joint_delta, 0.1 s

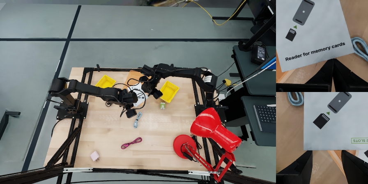R joints -23 116 92 -54 -21 -60, 115 -37 105, -25 31 -92, 78 63 0, 32. L joints 1 99 67 -35 -9 -21, 27 66 100, 16 -38 -91, -92 -39 0, 0. Camera -262 14 928, 42 1 -91, 2 -100 0

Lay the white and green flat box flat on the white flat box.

R495504510504498522499 L530489495505516535500
